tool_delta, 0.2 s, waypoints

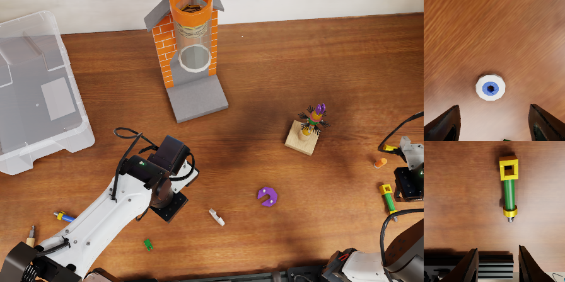R 438 781 175, 0 99 -15, 100 1 6, 30. L -105 831 170, 3 100 2, 78 -1 -63, 52. Camera 893, 0 93 37, 100 0 0

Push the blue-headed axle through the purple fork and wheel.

R492525501502512473499 L495498507501497501499
